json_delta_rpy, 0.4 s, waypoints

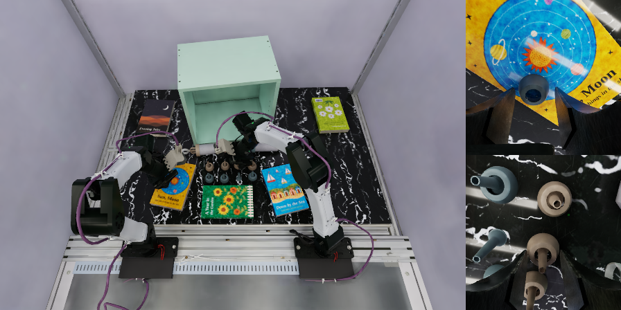R 336 -12 28, -12 49 -86, 98 22 -1, 37. L 247 287 43, 17 -32 -93, -86 -51 2, 47. Camera -170 -14 957, 51 3 -86, 1 -100 -2

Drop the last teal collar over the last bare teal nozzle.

{"right": {"position": {"x": 0.7, "y": 0.7, "z": 5.9}, "rotation": {"roll": -0.1, "pitch": 0.4, "yaw": 0.0}, "grip": 0.56}, "left": {"position": {"x": 0.0, "y": 0.8, "z": 5.8}, "rotation": {"roll": 0.0, "pitch": 0.0, "yaw": -0.2}, "grip": 0.28}}
